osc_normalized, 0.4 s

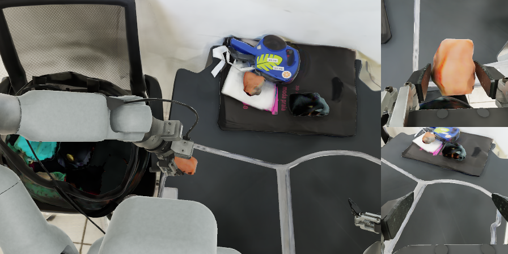R 299 -437 223, 73 33 -60, 41 -91 -1, 100. L 357 17 127, 3 -35 -94, -100 6 -6, 57. Camera -70 -55 1390, 39 5 -92, 12 -99 0

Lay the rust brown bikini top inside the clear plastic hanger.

[0.000, 0.000, 0.000, 0.000, 0.000, 0.000, -1.00, -0.064, -0.324, -0.145, 0.002, 0.000, 0.097, 0.68]
